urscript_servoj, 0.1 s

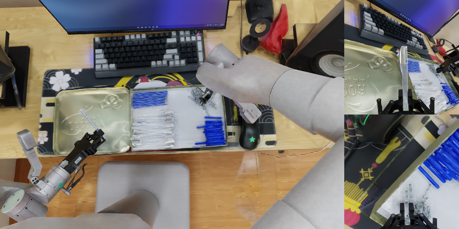R joints 96 46 -129 -90 -93 -53 -7, 399 -287 21, 0 0 -100, -69 72 0, 8. L joints -47 58 125 -127 -74 -53 34, 277 57 77, 77 -54 -33, -24 -73 65, 8. Camera 164 -166 768, 23 0 -97, -2 -100 -1
servoj([1.6835, 0.8007, -2.2586, -1.5704, -1.6149, -0.9256, -0.1286]) # right
rq_move(226) # right
servoj([-0.8285, 1.0092, 2.1774, -2.2219, -1.2993, -0.9164, 0.5894]) # left
rq_move(225) # left

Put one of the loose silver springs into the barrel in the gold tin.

servoj([1.6639, 0.7871, -2.2668, -1.5542, -1.6271, -0.9096, -0.1362]) # right
rq_move(225) # right
rq_move(255) # left
